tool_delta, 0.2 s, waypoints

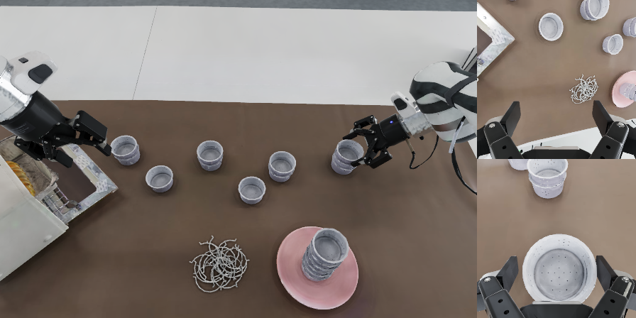R 330 720 519, -70 71 -4, -5 1 100, 88. L -283 501 340, 34 94 3, 94 -34 7, 88. Camera 792, 1 83 56, 100 -2 0

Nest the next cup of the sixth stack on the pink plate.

R501502500499501500500 L500500500500500500499
